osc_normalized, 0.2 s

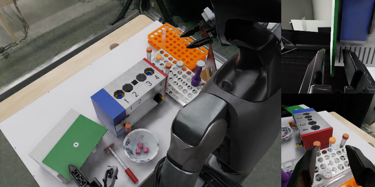R 267 -163 189, 40 89 -24, 91 -41 -1, 45. L 193 360 99, 100 5 0, 0 0 -100, 27. Camera -75 345 773, 41 -36 -84, -66 -75 0

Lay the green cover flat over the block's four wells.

[0.000, 0.000, 0.000, 0.000, 0.000, 0.000, -0.10, 0.000, 0.000, 0.000, 0.000, 0.012, -0.006, 1.00]
